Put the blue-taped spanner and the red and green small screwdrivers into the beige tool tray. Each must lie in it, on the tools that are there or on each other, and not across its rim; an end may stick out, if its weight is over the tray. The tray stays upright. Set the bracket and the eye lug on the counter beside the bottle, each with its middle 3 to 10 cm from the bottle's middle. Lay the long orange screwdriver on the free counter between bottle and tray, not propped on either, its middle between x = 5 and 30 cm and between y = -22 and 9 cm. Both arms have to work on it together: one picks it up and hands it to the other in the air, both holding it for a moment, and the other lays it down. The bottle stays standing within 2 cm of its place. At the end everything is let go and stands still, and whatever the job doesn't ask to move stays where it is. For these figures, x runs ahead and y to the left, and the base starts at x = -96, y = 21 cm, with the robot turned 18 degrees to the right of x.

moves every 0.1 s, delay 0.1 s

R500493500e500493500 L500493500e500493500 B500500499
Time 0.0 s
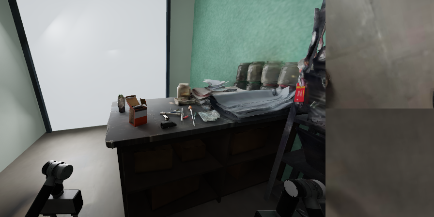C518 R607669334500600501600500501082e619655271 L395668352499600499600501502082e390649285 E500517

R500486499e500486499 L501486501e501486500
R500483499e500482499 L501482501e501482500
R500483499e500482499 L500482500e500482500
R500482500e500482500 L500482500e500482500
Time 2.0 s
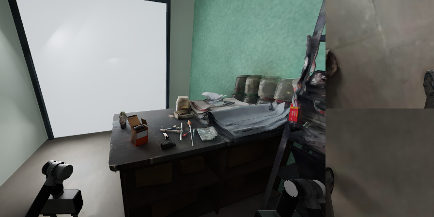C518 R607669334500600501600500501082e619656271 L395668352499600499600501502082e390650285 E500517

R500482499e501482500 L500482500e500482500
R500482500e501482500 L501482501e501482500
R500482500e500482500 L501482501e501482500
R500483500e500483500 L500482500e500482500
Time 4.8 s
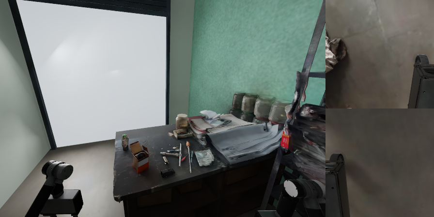C518 R607669334500600500600500501082e619656271 L395668352499600499600501502082e390650285 E500517

R500482500e500482500 L500482501e501482500
R500482500e500482500 L501482501e500482501
R500482500e500482500 L501482501e500482500
R500482500e500482500 L500482501e500482500
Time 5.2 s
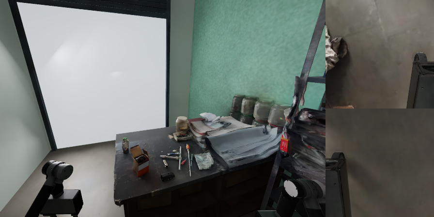C518 R607669334500600500600500501082e619656271 L395668352499600499600501502082e390650285 E500517

R500482500e500482500 L500482500e500483500
R500482500e500483500 L500482500e501483500
R500482500e500482500 L500482501e501482500
R500483500e500482500 L501482501e500482500
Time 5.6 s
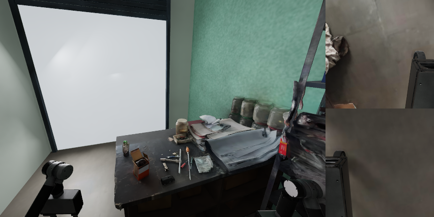C518 R607669334500600500600500501082e619656271 L395668352499600499600501502082e390650285 E500517

R500489500e500488500 L501488500e500488500
R500495500e500495500 L500495500e500496500
Re500499500 Le500499500
Re500499499 Le501499500
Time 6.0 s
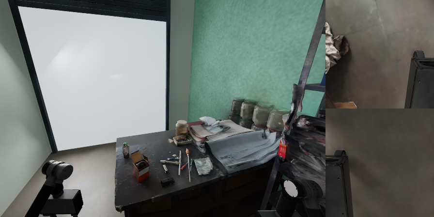C518 R607669334500600500600500501082e619655271 L395668352499600499600501502082e390649285 E500517

Re500499499 Le501499500
Re500499499 Le500499500
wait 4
R500493500e500493500 L500493500e500493500
R500486500e500486500 L500486501e500486500
R500482500e500482500 L500483500e500482500
R500482500e500482500 L500482500e500482500
R500482500e500482500 L500482500e500482500
